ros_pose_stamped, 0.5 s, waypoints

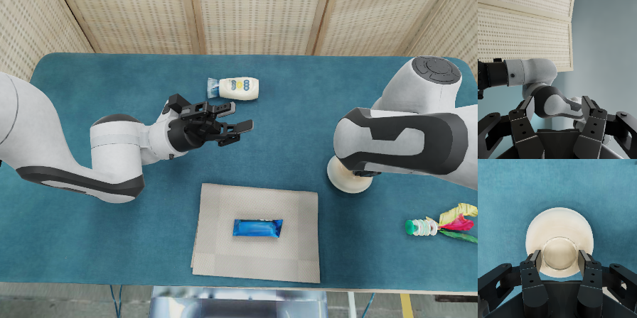R 474 -285 94, 0 0 -100, -100 0 0, 46. L 478 7 263, 0 -85 53, 1 53 85, 60. Camera 153 -6 775, 42 1 -91, 4 -100 0
right_pose: {position: {x: 0.4737, y: -0.2847, z: 0.0936}, orientation: {x: 0.709, y: -0.705, z: -0.001, w: 0.001}}
right_gripper: {position: 0.0462}
left_pose: {position: {x: 0.4777, y: 0.0074, z: 0.2631}, orientation: {x: 0.487, y: 0.003, z: -0.001, w: 0.874}}
left_gripper: {position: 0.0599}

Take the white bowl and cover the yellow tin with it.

right_pose: {position: {x: 0.4750, y: -0.2850, z: 0.0752}, orientation: {x: 0.709, y: -0.705, z: 0.000, w: 0.000}}
right_gripper: {position: 0.0064}
left_pose: {position: {x: 0.4776, y: 0.0073, z: 0.2632}, orientation: {x: 0.487, y: 0.003, z: -0.001, w: 0.873}}
